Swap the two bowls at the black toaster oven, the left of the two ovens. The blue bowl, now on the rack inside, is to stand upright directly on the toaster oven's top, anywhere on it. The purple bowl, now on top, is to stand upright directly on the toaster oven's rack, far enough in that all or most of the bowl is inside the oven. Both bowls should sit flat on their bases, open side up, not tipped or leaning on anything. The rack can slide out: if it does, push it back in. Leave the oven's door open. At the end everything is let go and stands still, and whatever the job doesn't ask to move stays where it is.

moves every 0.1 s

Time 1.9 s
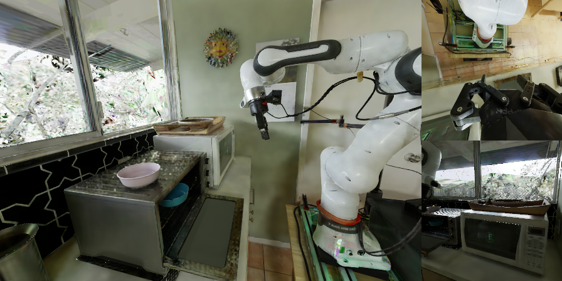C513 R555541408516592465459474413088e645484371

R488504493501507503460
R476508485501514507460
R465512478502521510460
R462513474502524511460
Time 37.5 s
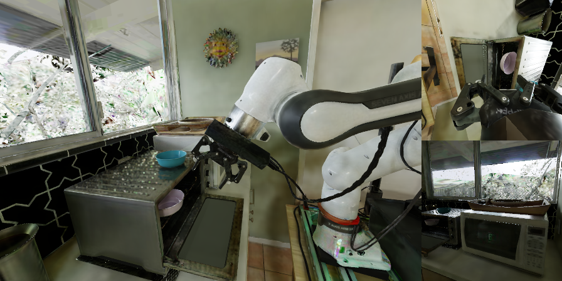C513 R491554353448584516419446522088e643503328

hold
hold
hold
hold
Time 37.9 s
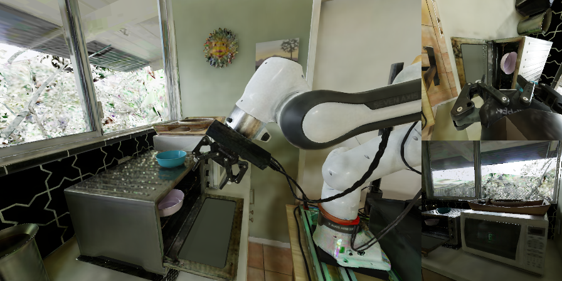C513 R491554353448584516419446521088e644504328

hold
hold
hold
hold
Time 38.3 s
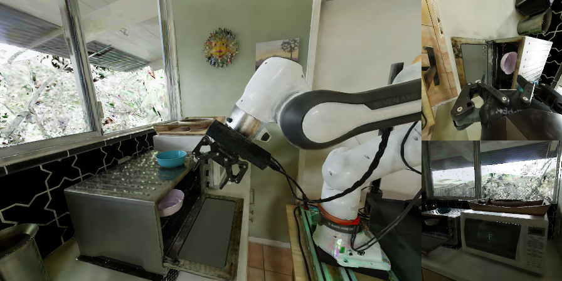C513 R491554353448584516419446522088e644504328

hold
hold
hold
hold
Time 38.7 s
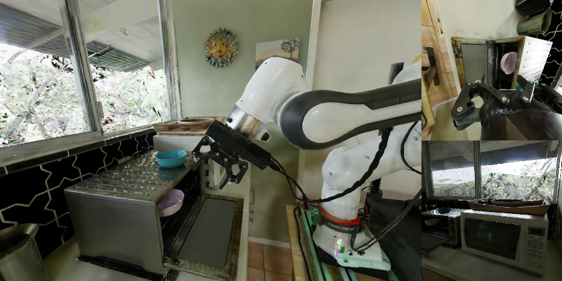C513 R491554353448584516419446522088e644504328

done
